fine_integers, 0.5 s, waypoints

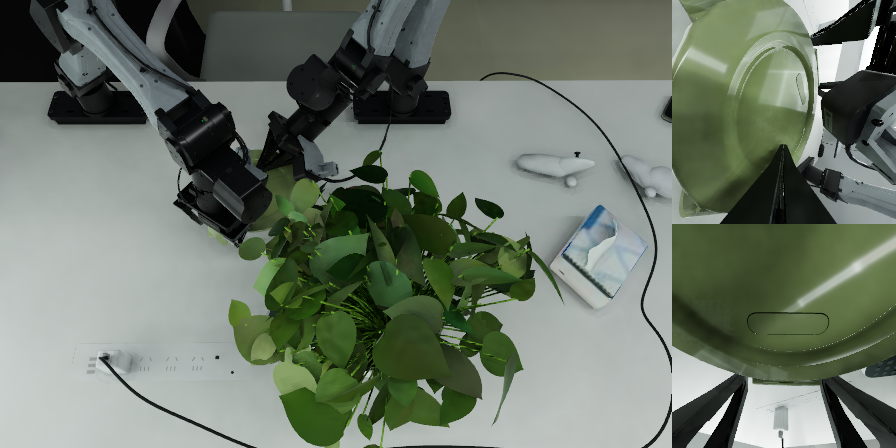R 310 -24 72, 10 -11 -99, 55 83 -3, 75. L 190 44 82, 41 -72 -56, 22 -52 82, 0. Camera 692 165 834, -46 1 -89, 1 100 1
30967,-2448,7181,8685,28831,-1085,7499,18961,4377,8225,21336,4881,3351,0

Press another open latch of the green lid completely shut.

30992,-2543,7664,9080,28632,-872,4006,18112,5866,5792,22124,5244,3165,0
